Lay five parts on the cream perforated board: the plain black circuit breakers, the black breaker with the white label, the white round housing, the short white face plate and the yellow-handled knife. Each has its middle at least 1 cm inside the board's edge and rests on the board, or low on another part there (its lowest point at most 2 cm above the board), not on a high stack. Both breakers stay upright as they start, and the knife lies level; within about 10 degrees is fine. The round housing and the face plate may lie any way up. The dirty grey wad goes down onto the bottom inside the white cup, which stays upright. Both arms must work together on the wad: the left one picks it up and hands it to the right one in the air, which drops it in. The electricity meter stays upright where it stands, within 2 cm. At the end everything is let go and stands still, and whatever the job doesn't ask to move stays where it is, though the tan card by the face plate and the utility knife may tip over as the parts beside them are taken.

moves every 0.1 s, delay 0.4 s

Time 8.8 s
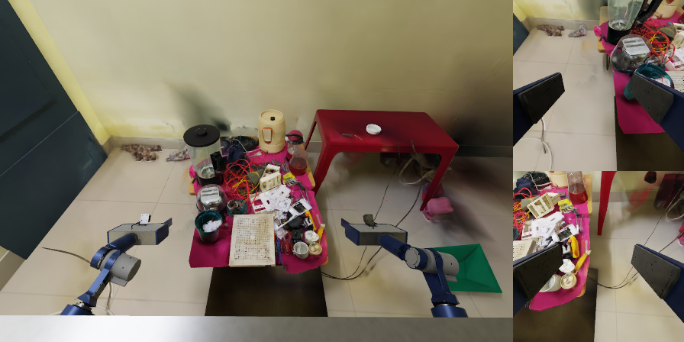C544 R588683372496567574600505501086e595634243 L400684373500566575600499501086e395634244 E500545

B519502500
B519502500
B519501500
B519501500
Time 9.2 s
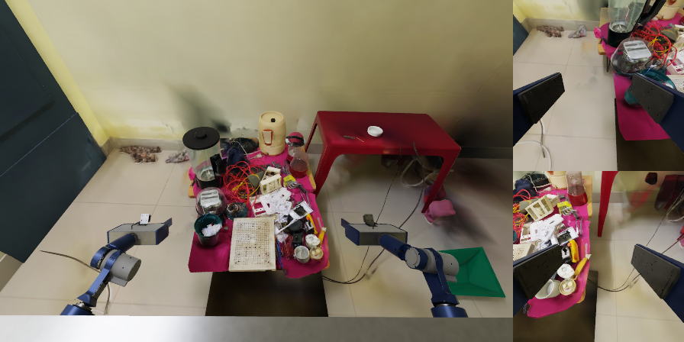C545 R594684368497567574600505500086e600636239 L406685370501566575600499500086e400636241 E500545

B519502500
B519502500
B519502500
B519502500
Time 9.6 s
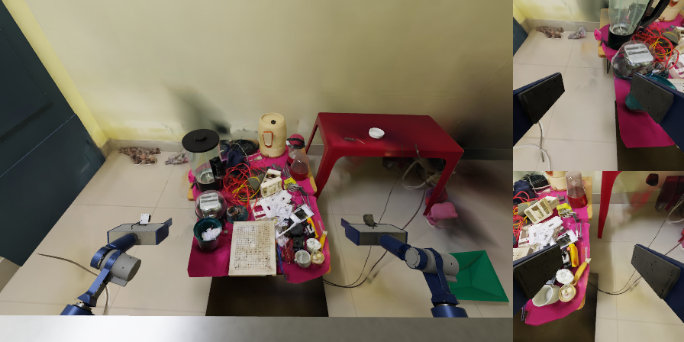C546 R596686363496567574600505502086e603638233 L407687362500566575600499501086e403638233 E500545

B519502500
B519502500
B519502500
B519502500
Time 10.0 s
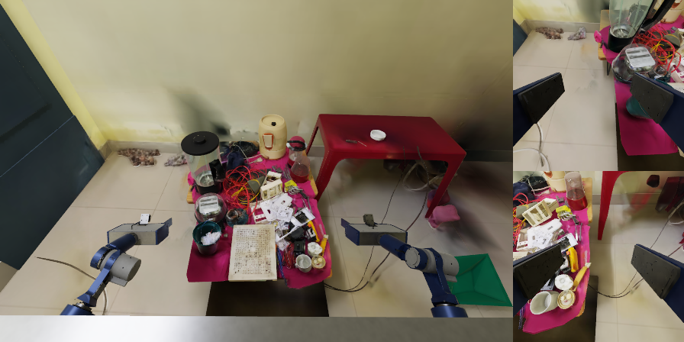C545 R592685367495567574600505502086e600637238 L404686365499566575600499502086e400637236 E500545

B519502500
B519502500
B519502500
B519502500
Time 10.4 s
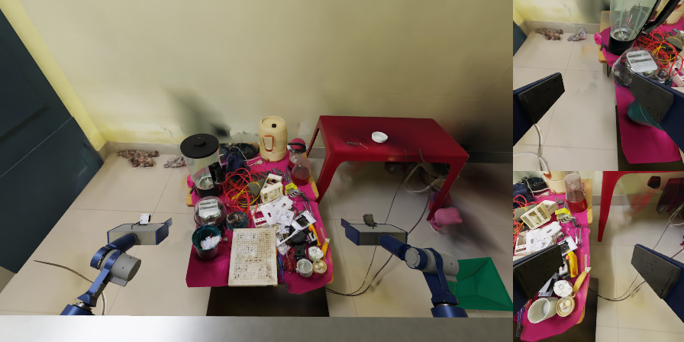C544 R594682370496567574600505501086e601634241 L406683370500566575600499501086e401634241 E500545

B520502500
B520502500
B520502500
B519502500
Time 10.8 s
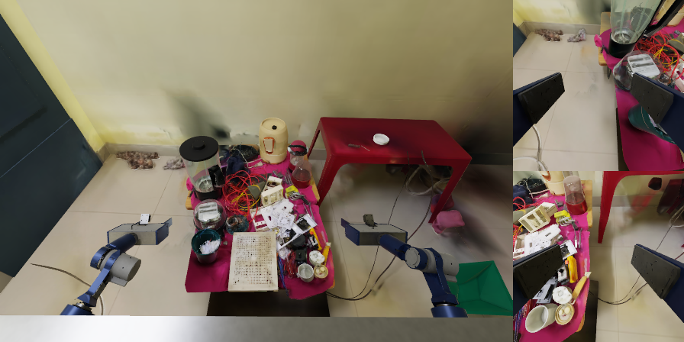C545 R593681366496567574600505501086e600633237 L405682366500566575600499501086e400633237 E500545

B519502500
B519502500
B519502500
B519502500
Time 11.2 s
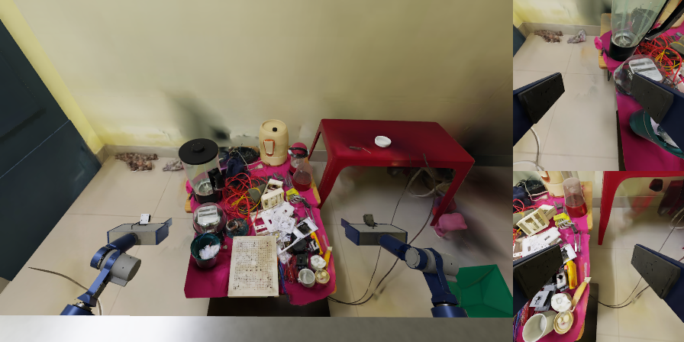C545 R592685367497567574600505500086e597637238 L403686369500566575600499500086e397637240 E500545

B519502500
B519502500
B519502500
B519502500
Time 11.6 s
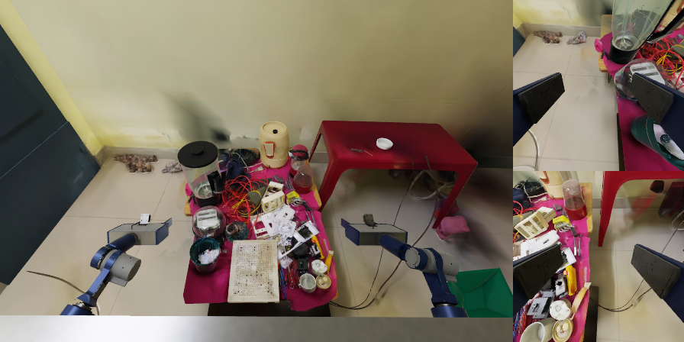C545 R591688367496567574600505500086e597639238 L403689368500566575600499500086e397639239 E500545

B519502500
B514501500
B509501500
hold
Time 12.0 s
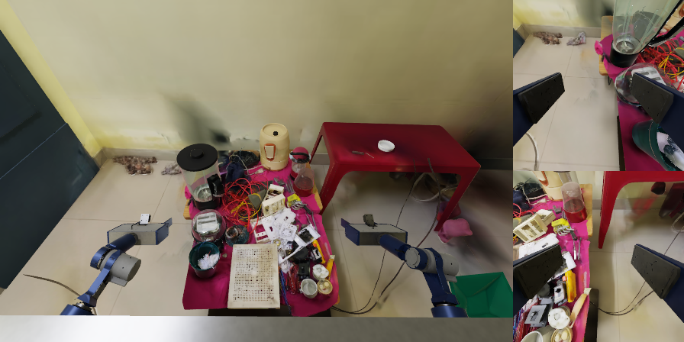C544 R594682371495567574600505502086e602633241 L406682369499566575600499502086e402633240 E500545

hold
hold
hold
E500606
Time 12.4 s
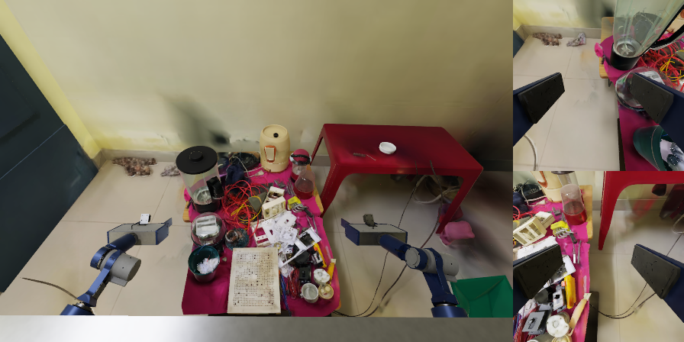C545 R592687368495567574600505503086e601638238 L404687365499566575600499503086e401638235 E500546

E500606
E500562
E500514
hold
hold
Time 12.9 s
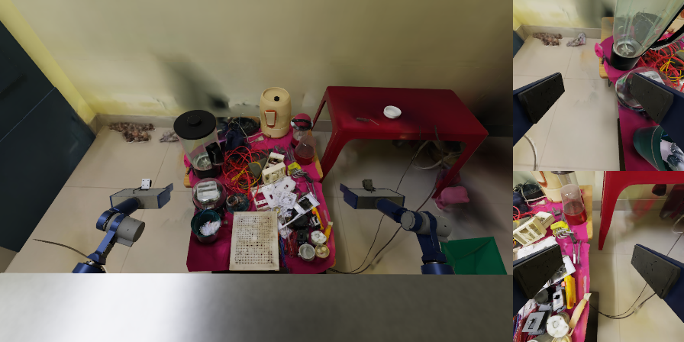C553 R592683366496567574600505502086e600635237 L404684365499566575600499501086e400635236 E500555

L509504501499502500500e501500504
L533513502495508501500e505500513
L564523501490516504500e511500526
L590527499487524506500e516498538
L603525493486530510500e520494546
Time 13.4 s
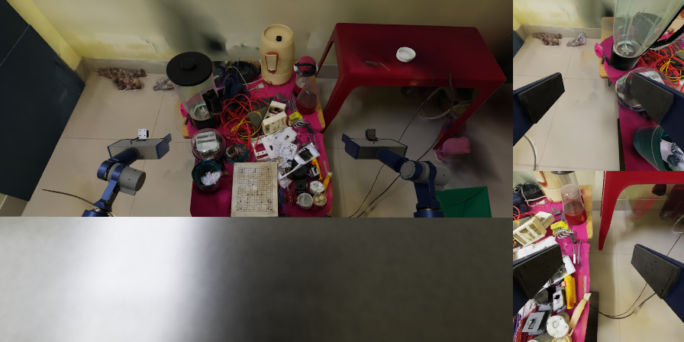C565 R591678366496567574600505501086e598630237 L404679366500566575600499501086e399630238 E500566

L603519485487535515500e522490550
L592513479489539519500e524485552
L571507478491539523500e525480551
L547501482494536527500e525477548
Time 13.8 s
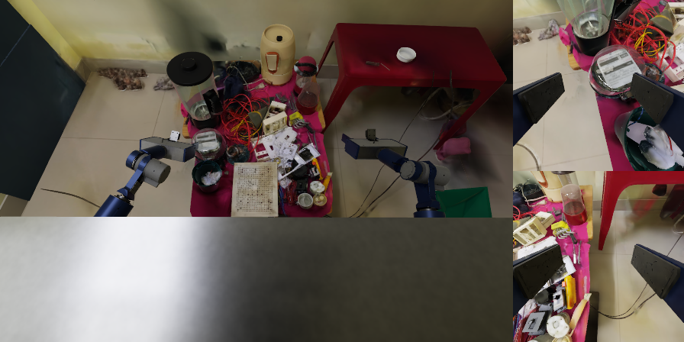C565 R591678366496567574600505501086e598630237 L433690365513578561596505472086e404629250 E500566

L525495489497532527500e523475542
L508492496498526525500e519477534
L499491501499519520500e515481525
L498492503500511512500e509488514
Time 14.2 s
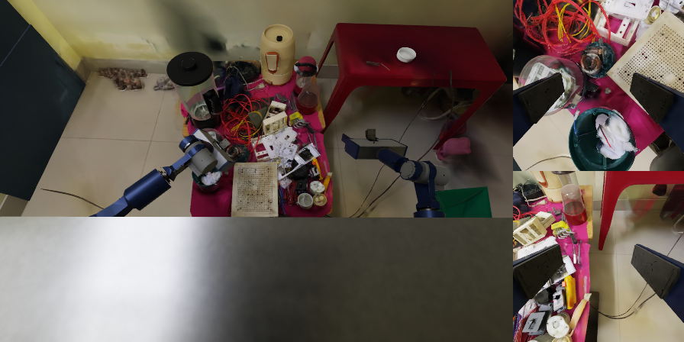C565 R591678366496567574600505501086e598630237 L468696356514591538561522424086e414623270 E500566

L498497501500503505500e503496505
hold
hold
hold
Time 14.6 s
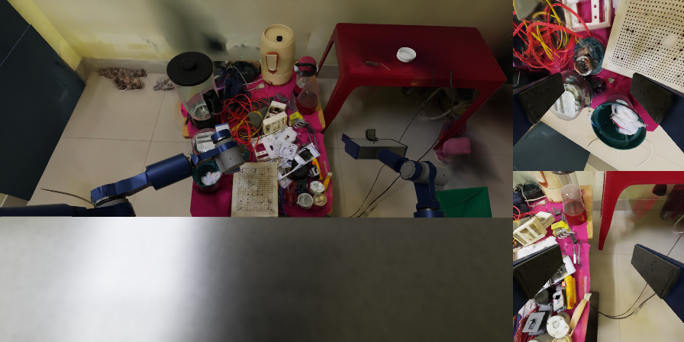C565 R591678366496567574600505501086e598630237 L473693355496594533522533408086e421614283 E500566

hold
L496514499495500502460
L492527499489501505460
L491531499487500506460
L493530499487500506473e567437524
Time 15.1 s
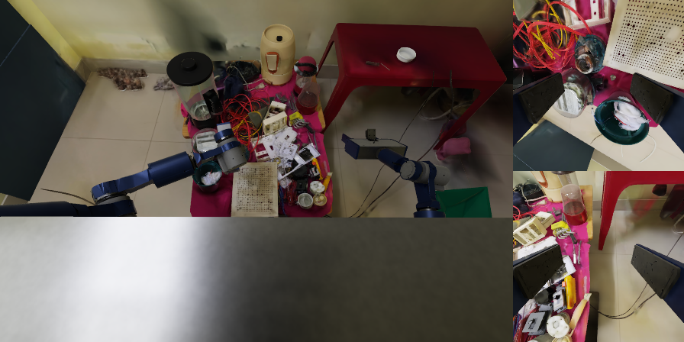C565 R591678366496567574600505501086e598630237 L472692355494594533520534408086e423612285 E500566

L497519500491501504490e553454519
L496519494493502501500e527482512
L500515495496501501500e508502510
L500506503496499503500
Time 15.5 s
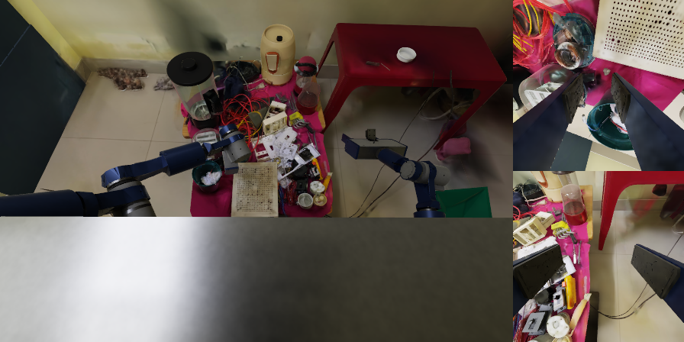C565 R591679366496567574600505501086e598631237 L468704354486597518518520404031e433605290 E500566

R500495501 L496514498496500502500
R500494500 L496512500497501502500
R501493499 L499507501497500502500
R500493499 L502503503497499502500
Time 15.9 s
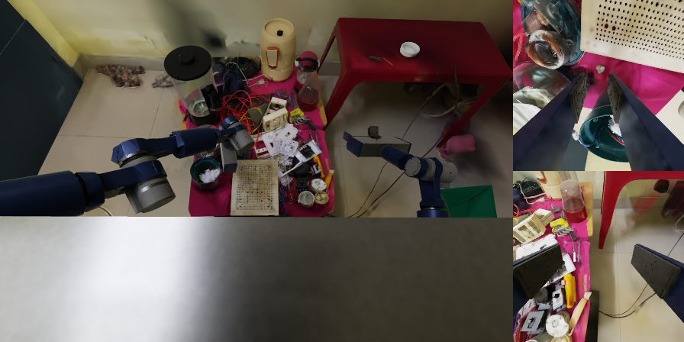C566 R595676362496567574600505501086e601633234 L469706349483598509516512402026e448592293 E500566

R500492499 L499509500497500501500
R500491499 L499509501496500502500
R500491499 L498512501496500503500
R500492499 L497516501497500502500
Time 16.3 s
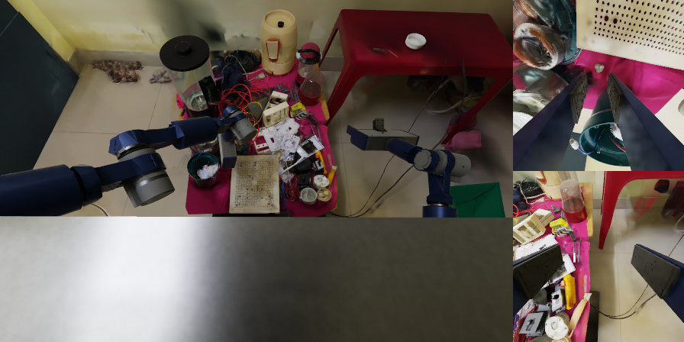C567 R592667363496567574600505501086e599633236 L466699350480598505516508402026e446589295 E500566

R501492499 L497516500497499502500
R500491498 L497513500497500502500
R500491498 L498510501
R500490499 L499508501
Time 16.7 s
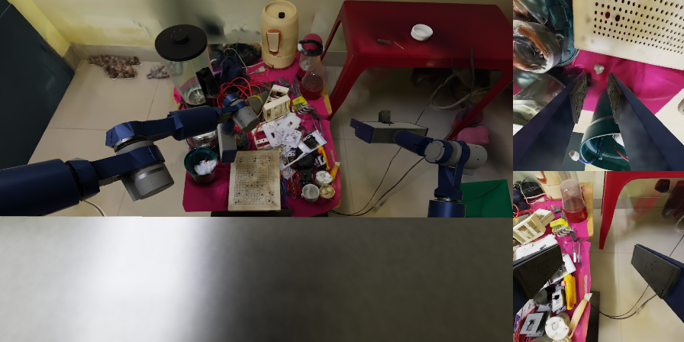C566 R592657364496567574600505500086e598633241 L465693352478598501515505401026e446586299 E500566

R500490499 L499507500499500501500
R500490499e502512515 L499506500
R500493499 L499507500
R500492499 L499505500499500500500
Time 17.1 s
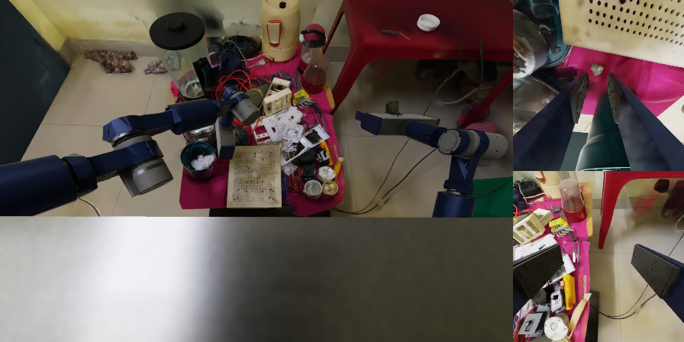C566 R593647365496567574600505501086e600631246 L464688352476597498515502401026e447582299 E500566

R500494500 L499505500
R500498499 L499504500
R500496499
R500496500
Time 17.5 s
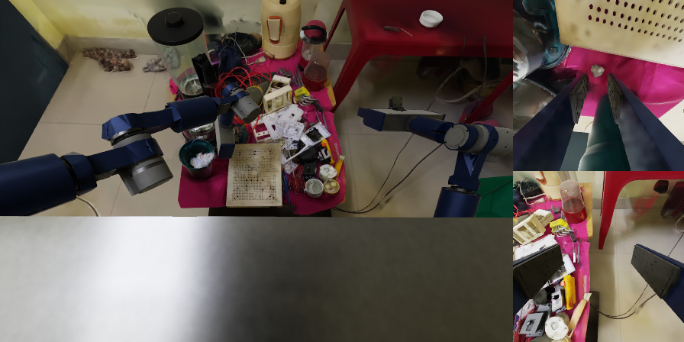C566 R593641362496567574600505500086e600629246 L464684350476597497515501401026e447580298 E500566

R500497500
R500498500
hold
hold
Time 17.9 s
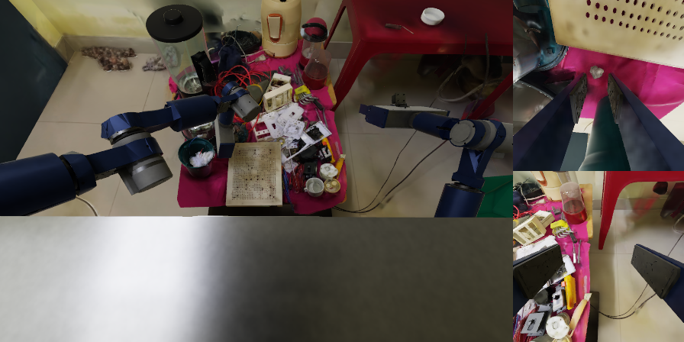C565 R588638367496567574600505501086e597629253 L459684354476597497516501401026e443579302 E500566

hold
hold
L500503500
L500505500
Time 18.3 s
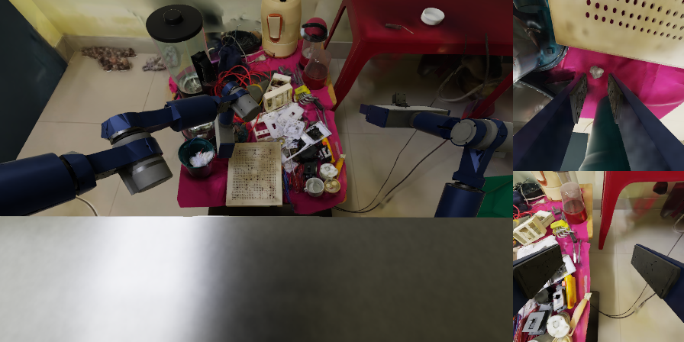C565 R588638367496567574600505501086e597629253 L459684354476597497516501401026e443580302 E500566

L499505500
Re501511509 L499505500
Re501511509 L500506501499500501500
R500502500 L500507501
L499506500
R500496500 L499505500
R500496500e501504508 L499505500
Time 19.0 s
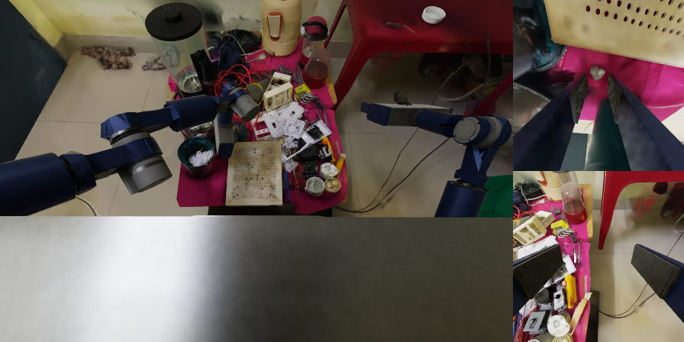C566 R593640367496567574600505501086e601632254 L463688354476597496516500401026e446583302 E500566

R500497500e501504507 L499505500
L499505500
L500503500
L500503500
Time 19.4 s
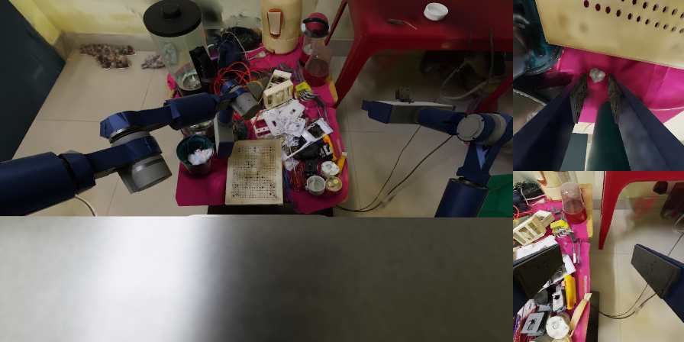C565 R591633366496567574600505500086e599627255 L462682354475597496515500401026e445578302 E500566

L499504500
L499505499
L499505500
L500500500
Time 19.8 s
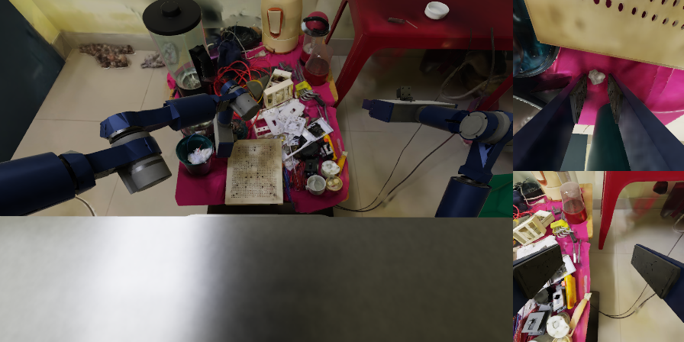C566 R591637364496567574600505501086e599632254 L461688351475597496516500401026e445584300 E500566

L500500500
L497499498
L499498499
R500497499 L500497499
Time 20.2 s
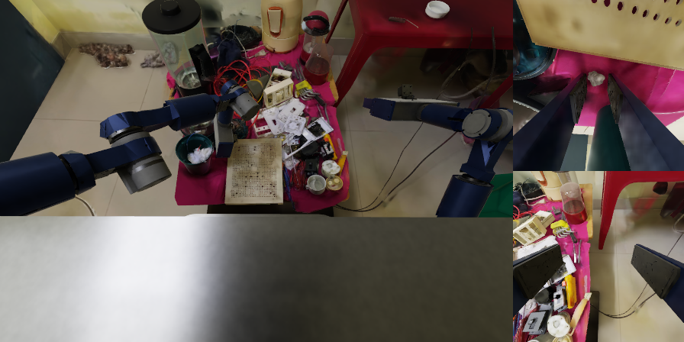C566 R591636364496567574600505501086e599632255 L461688351475597496515499401025e444584300 E500566

hold
hold
Re500505503 Le508495500
L500499500500500500490
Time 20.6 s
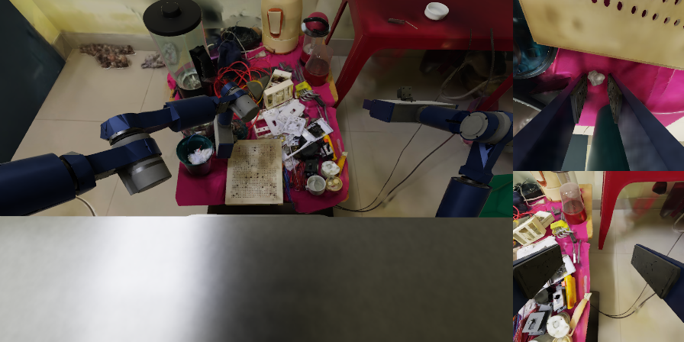C565 R592631366497567574600505500086e600627256 L462683354476597496515500401025e445579302 E500566

L501499500500501500490e495504501
Le495505502
Le498499503
Le498498503
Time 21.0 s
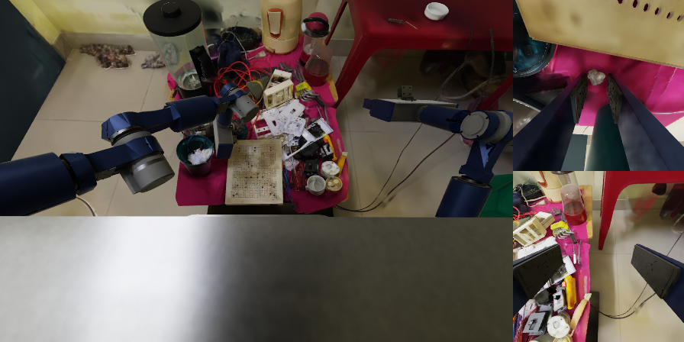C565 R592631366497567574600505500086e600626256 L461683353476597496515500401022e446578302 E500566

Le497500503
L499499500500500500493e496500503
L499499500500500500493e496500504
Le496500504
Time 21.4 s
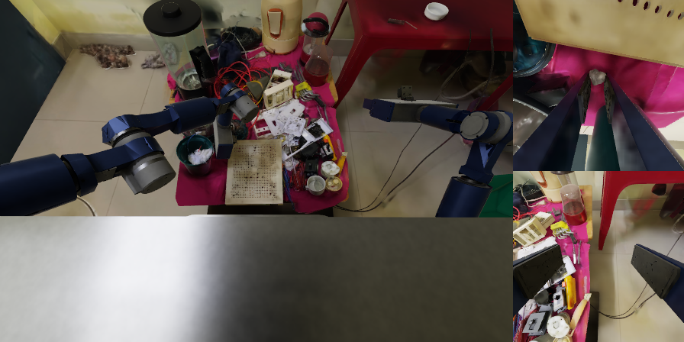C565 R592631366497567574600505500086e600627256 L461684353475597496515500401016e445579301 E500566

Le496499504
Le496499504
L503489500500500500506e498490504
L506478501e500484505
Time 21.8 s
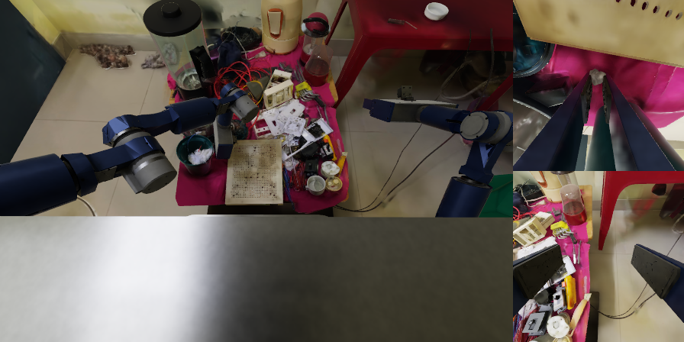C565 R592631366497567574600505500086e600627256 L461684353475597496515500401012e446579301 E500566

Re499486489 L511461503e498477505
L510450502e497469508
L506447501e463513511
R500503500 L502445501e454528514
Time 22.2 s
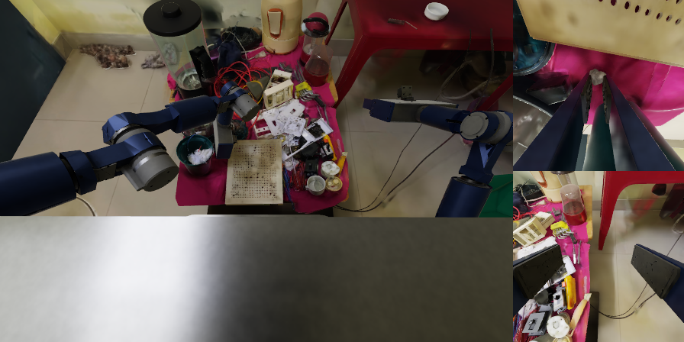C565 R592631367497567575600505500086e600626255 L462681353475597496515499401012e446577301 E500566

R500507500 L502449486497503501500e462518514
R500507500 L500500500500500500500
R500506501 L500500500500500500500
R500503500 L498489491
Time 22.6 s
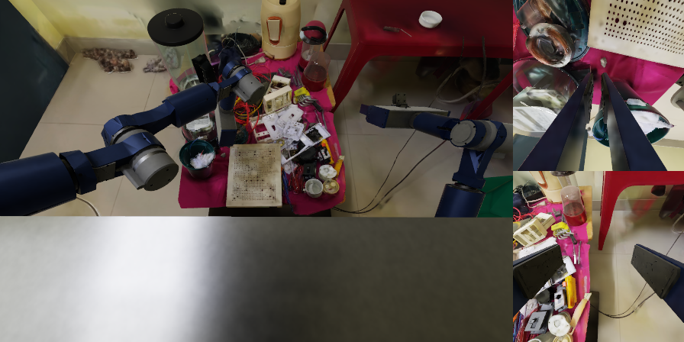C566 R593638362497567574600505500086e601629248 L466668353476597498517502401009e446580297 E500566

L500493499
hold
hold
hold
